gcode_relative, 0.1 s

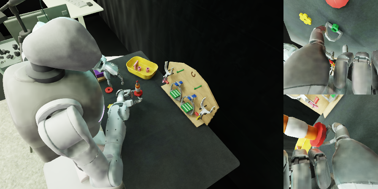R 407 38 98, 100 1 -7, 0 -100 -9, 64, tips -57 -60 202, -56 -139 201, -27 -79 96, -7 -82 91, 12 -87 82. L 332 223 69, -6 -33 -94, 98 -18 0, 67, tips -59 56 197, -59 136 198, -26 79 97, -7 82 92, 11 86 82. Camera 86 -554 926, 32 54 -78, 86 -51 0

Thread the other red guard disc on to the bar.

T1 G91 G1 X0.0 Y0.0 Z0.0 A0.0 B0.0 C0.0 S21.4
T2 G91 G1 X-13.2 Y14.1 Z-7.2 A0.8 B-0.2 C-0.6 S70.2
